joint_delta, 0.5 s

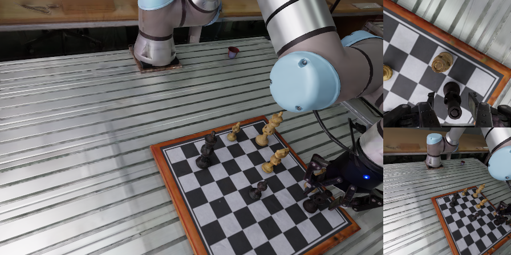R joints 90 -57 86 -120 -90 61, 675 138 69, 0 0 -100, 87 50 0, 51. Camera 722 -272 500, -55 39 -74, 42 89 16

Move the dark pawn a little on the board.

R500475478545500500501
